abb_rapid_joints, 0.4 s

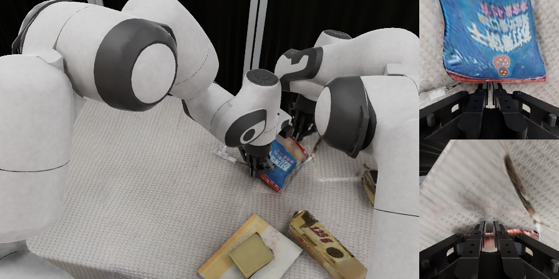R joints 6 51 2 -80 7 126 7, 697 -130 25, -10 12 -99, -76 -65 0, 13. L joints -14 33 -13 -118 14 153 -44, 530 -25 23, 4 -3 -100, -61 -79 0, 6. Camera -120 -48 819, 67 16 -72, 23 -97 0
T_ROB_R: MoveAbsJ [6.2,51.3,2.0,-80.2,7.5,126.4,7.4], vmax, fine, tool0;
T_ROB_R: g_MoveTo 12.8;
T_ROB_L: MoveAbsJ [-14.0,33.2,-12.7,-118.3,13.6,152.9,-43.9], vmax, fine, tool0;
T_ROB_L: g_MoveTo 6.2;

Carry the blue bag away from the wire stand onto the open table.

T_ROB_R: MoveAbsJ [2.9,48.8,5.2,-78.4,9.8,117.8,6.0], vmax, fine, tool0;
T_ROB_R: g_MoveTo 12.7;
T_ROB_L: MoveAbsJ [-11.3,26.5,-14.9,-124.5,11.8,159.3,-42.2], vmax, fine, tool0;
T_ROB_L: g_MoveTo 6.5;
